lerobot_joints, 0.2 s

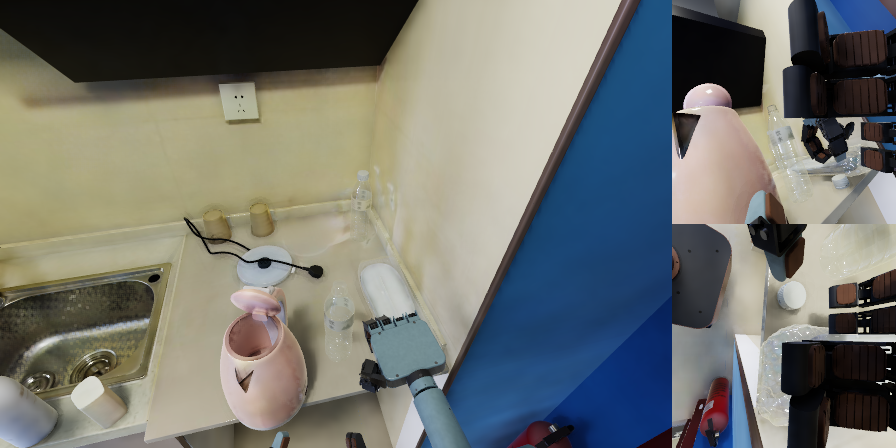R joints 91 -104 -102 -83 -17 2 -5, 390 -86 60, 1 1 -100, -98 18 -1, 42, tips -73 -73 109, -80 -124 116, -58 -136 114, -14 -81 61, 6 -92 53. L joints -117 -69 9 87 -54 17 -43, 240 44 93, 97 7 24, 3 -99 17, 96, tips -76 62 115, -97 170 112, -73 183 109, -12 82 60, 8 92 53. Torso joints 191. Base. Camera 57 1 685, 78 0 -63, 0 -100 0
{"right_j1.pos": 91.0, "right_j2.pos": -103.9, "right_j3.pos": -102.2, "right_j4.pos": -83.0, "right_j5.pos": -17.0, "right_j6.pos": 1.6, "right_j7.pos": -4.8, "right_grip.pos": 29, "right_thumb_x.pos": -73.1, "right_thumb_y.pos": -72.5, "right_thumb_z.pos": 108.7, "right_index_x.pos": -80.1, "right_index_y.pos": -124.4, "right_index_z.pos": 116.0, "right_middle_x.pos": -57.6, "right_middle_y.pos": -136.4, "right_middle_z.pos": 114.0, "right_ring_x.pos": -14.0, "right_ring_y.pos": -81.2, "right_ring_z.pos": 61.0, "right_little_x.pos": 5.5, "right_little_y.pos": -92.0, "right_little_z.pos": 53.0, "left_j1.pos": -116.8, "left_j2.pos": -69.1, "left_j3.pos": 8.6, "left_j4.pos": 86.8, "left_j5.pos": -53.6, "left_j6.pos": 17.5, "left_j7.pos": -43.4, "left_grip.pos": 65, "left_thumb_x.pos": -75.9, "left_thumb_y.pos": 61.8, "left_thumb_z.pos": 115.3, "left_index_x.pos": -96.7, "left_index_y.pos": 170.3, "left_index_z.pos": 112.3, "left_middle_x.pos": -72.7, "left_middle_y.pos": 182.8, "left_middle_z.pos": 109.2, "left_ring_x.pos": -12.0, "left_ring_y.pos": 81.9, "left_ring_z.pos": 60.0, "left_little_x.pos": 8.4, "left_little_y.pos": 91.6, "left_little_z.pos": 52.9, "t1.pos": 191.2, "forward.pos": 0.0, "left.pos": 0.0, "turn_left.pos": 0.0}

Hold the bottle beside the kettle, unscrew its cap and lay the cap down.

{"right_j1.pos": 90.4, "right_j2.pos": -103.4, "right_j3.pos": -103.0, "right_j4.pos": -85.8, "right_j5.pos": -16.3, "right_j6.pos": 3.7, "right_j7.pos": -5.1, "right_grip.pos": 31, "right_thumb_x.pos": -72.9, "right_thumb_y.pos": -72.7, "right_thumb_z.pos": 108.5, "right_index_x.pos": -79.8, "right_index_y.pos": -123.7, "right_index_z.pos": 115.8, "right_middle_x.pos": -57.6, "right_middle_y.pos": -136.4, "right_middle_z.pos": 114.0, "right_ring_x.pos": -14.0, "right_ring_y.pos": -81.0, "right_ring_z.pos": 60.6, "right_little_x.pos": 5.5, "right_little_y.pos": -91.8, "right_little_z.pos": 52.6, "left_j1.pos": -116.8, "left_j2.pos": -69.1, "left_j3.pos": 8.6, "left_j4.pos": 86.8, "left_j5.pos": -53.6, "left_j6.pos": 17.5, "left_j7.pos": -43.4, "left_grip.pos": 68, "left_thumb_x.pos": -75.4, "left_thumb_y.pos": 62.5, "left_thumb_z.pos": 114.9, "left_index_x.pos": -96.4, "left_index_y.pos": 169.7, "left_index_z.pos": 112.5, "left_middle_x.pos": -72.4, "left_middle_y.pos": 182.2, "left_middle_z.pos": 109.4, "left_ring_x.pos": -12.0, "left_ring_y.pos": 82.0, "left_ring_z.pos": 60.1, "left_little_x.pos": 8.4, "left_little_y.pos": 91.6, "left_little_z.pos": 52.7, "t1.pos": 191.2, "forward.pos": -0.2, "left.pos": 0.2, "turn_left.pos": 0.0}
